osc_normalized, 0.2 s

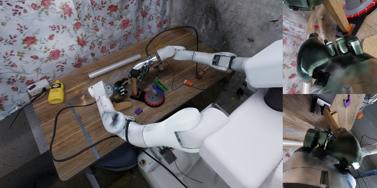R 539 93 153, -47 73 -50, -84 -55 0, 20, tips 43 -141 242, 43 -171 241, 37 -138 147, 59 -137 142, 72 -143 123. L 624 104 89, 10 -99 -2, 7 3 -100, 34, tips -34 149 231, -32 194 230, -9 153 138, 12 156 132, 27 165 118. Camera -57 482 1002, 47 -35 -81, -59 -80 0

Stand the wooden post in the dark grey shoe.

[0.000, 0.000, -0.004, 0.000, 0.000, 0.000, 1.00, 0.000, 0.000, 0.000, 0.000, 0.000, 0.000, 0.000, 0.000, 0.000, 0.000, 0.000, 0.000, 0.000, 0.000, 0.000, 0.000, 0.000, 0.000, 0.000, 0.000, 0.000, 0.24, 0.000, 0.000, 0.000, 0.000, 0.000, 0.000, 0.000, 0.000, 0.000, 0.000, 0.000, 0.000, 0.000, 0.000, 0.000]
